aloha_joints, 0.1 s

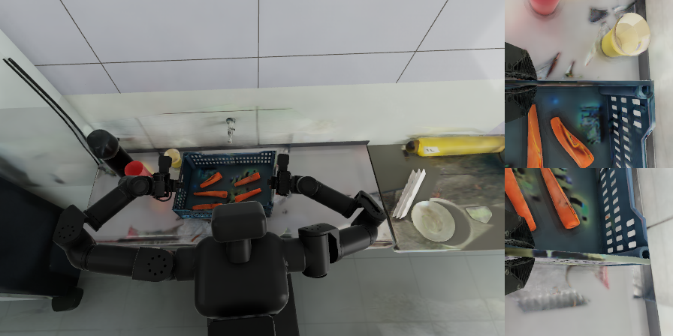R joints -33 -58 45 -130 -127 23 -79, 401 -168 163, 43 7 -90, -11 -99 -13, 11. L joints -101 80 -110 -119 124 41 42, 428 298 164, 41 -9 -91, -15 -99 3, 7. Camera -123 -39 1359, 46 -2 -89, -8 -100 -1
[-1.760, 1.394, -1.922, -2.084, 2.161, 0.710, 0.738, 0.07, -0.570, -1.015, 0.794, -2.277, -2.216, 0.406, -1.377, 0.12]

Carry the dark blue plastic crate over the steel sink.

[-1.728, 1.395, -1.944, -2.088, 2.119, 0.674, 0.715, 0.00, -0.534, -1.012, 0.812, -2.271, -2.161, 0.386, -1.352, 0.00]
